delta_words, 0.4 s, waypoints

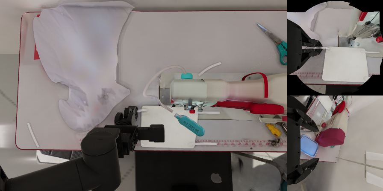R 635 646 -43, -31 59 74, 93 2 37, 108. L -57 815 3, 14 93 35, 3 34 -94, 9. Camera 850, -3 100 7, 100 3 0

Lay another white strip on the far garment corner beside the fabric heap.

L down 9 near 2 tipaway 0 close 9
